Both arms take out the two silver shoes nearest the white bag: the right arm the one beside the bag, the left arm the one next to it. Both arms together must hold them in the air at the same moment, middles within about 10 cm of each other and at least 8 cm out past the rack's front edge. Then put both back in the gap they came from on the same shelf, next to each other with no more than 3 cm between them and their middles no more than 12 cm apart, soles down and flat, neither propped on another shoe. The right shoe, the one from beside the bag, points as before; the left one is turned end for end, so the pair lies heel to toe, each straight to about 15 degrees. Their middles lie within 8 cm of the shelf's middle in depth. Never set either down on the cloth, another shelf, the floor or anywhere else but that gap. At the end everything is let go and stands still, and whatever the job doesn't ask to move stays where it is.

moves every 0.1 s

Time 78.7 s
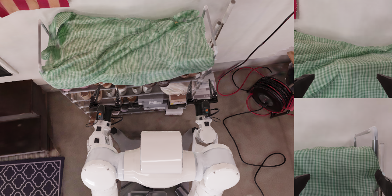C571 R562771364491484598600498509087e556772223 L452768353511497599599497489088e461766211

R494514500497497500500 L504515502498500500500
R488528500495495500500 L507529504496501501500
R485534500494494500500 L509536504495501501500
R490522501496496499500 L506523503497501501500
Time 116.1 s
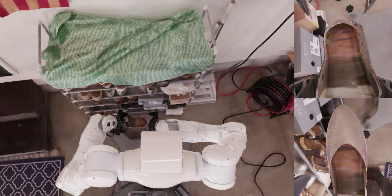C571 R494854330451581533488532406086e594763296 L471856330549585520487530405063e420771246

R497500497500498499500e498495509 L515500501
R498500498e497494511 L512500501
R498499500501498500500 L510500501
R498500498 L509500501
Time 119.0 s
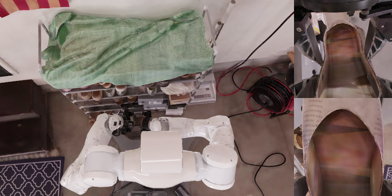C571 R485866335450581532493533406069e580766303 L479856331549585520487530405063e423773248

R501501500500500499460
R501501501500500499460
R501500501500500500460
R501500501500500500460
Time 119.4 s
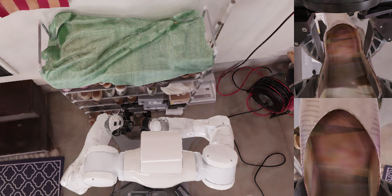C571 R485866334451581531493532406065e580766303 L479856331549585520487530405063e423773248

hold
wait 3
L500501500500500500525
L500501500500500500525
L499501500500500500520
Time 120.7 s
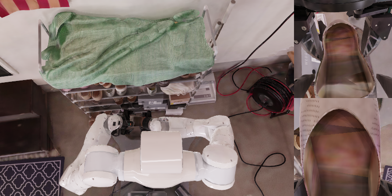C571 R486866335451581532493533406065e580766303 L477854330549585520487529405087e422772247

L478478497
L476475496
L478477497
L480480495
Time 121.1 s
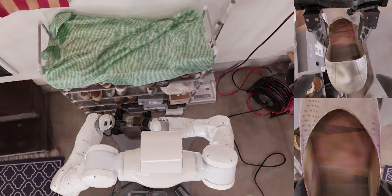C571 R486866335451581531493532406065e580766303 L468845328549585520487530405087e415767243

L479482494
R500500500498504502490 L485490493500499500500
R500500500495508503490 L492497493501497500500
R501501500490517507490 L497500489502494498500
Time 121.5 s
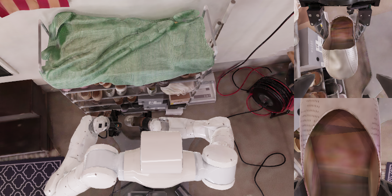C571 R485866335451581531483526405065e580767301 L463842325549584522491531405087e412762238

R501500501486524510490 L496501487503492497500
R502501500481532513490 L498504483504489496500
R502500502478538515490 L499505481505487495500
R501501500475542517490 L500508478506485495500
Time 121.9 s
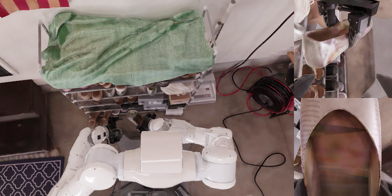C571 R486866335451581532436491423064e581773290 L462844319549579537509538408087e416758225

R501500500474544518490 L500510479507484496500
R500500500474544518490 L501512478507484496500
R499500500474544518490 L500513478507484497500
R499499500476541517490 L500516478506485498500
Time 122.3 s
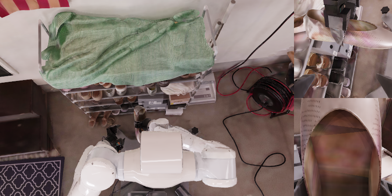C571 R486866335451581532413453487064e578779276 L462849311541571557532548418087e427755212

R500499500480535515490 L502515480505487498500
R500500501484527512490 L502513484504490499500
R500500500487521509490 L502511487504492500500
R500500501490517507490 L502509490503493500500
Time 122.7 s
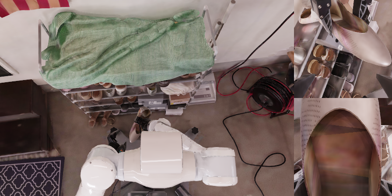C571 R486866335451581532425442532064e573781268 L462853306532566568543553427087e435754206

R499500500492513506490 L502508491502495499500
R500500500494511505490 L501506493502496500500
R501500500494511504490 L501506493501496500500
R499500500493510504490 L502506493501496500500
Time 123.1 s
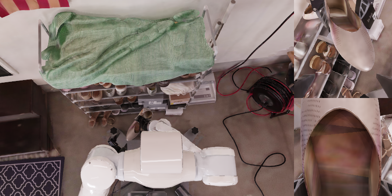C571 R486866334451581532436442550064e570782264 L463855304528564572548555432087e439755205

R498499501494510505490 L501506494502496500500
R500500501496508503490 L502505494501497499500
R500500499498503501490 L501503497
hold
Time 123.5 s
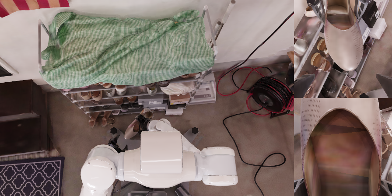C571 R486866335451581532442443558064e569782263 L463857302526563573550556434087e441755205

hold
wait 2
L508506511501499500500
L515513522502498499500
L518514525502498499500
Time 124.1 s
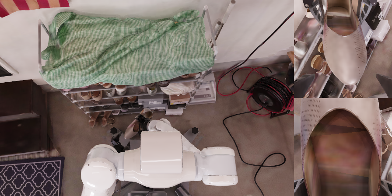C571 R486866335451581531442443558064e569782263 L467860308525561575552557436087e444760208

L510509514
L510505512
L510505514
L512504515
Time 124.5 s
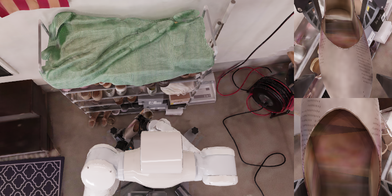C571 R486866335451581532442442558064e569782263 L471863314524561575553557437087e447765212

L509504511
L507503508
L506502507
L505501506
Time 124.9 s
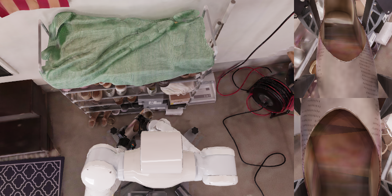C571 R486866335451581532442442558064e569782263 L473864318524561575553557437087e448767214

L505501505
L505502505
L505502505
L504501504
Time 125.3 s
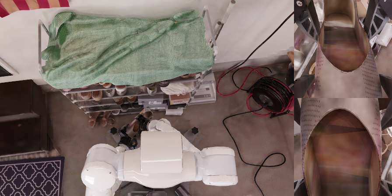C571 R486866335451581532442442558064e569782263 L475864320524561576553557437087e449769216

L502500501500500500460
L501500500500500500460
L500501499500500500460
L500501499500500500460
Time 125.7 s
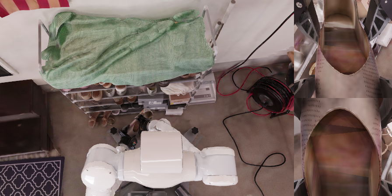C571 R486866335451581531442442558064e569782263 L475864320524561576553557437070e449769216

L500500499500500500460
L500500500500500500460
hold
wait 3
R500500500500500500523
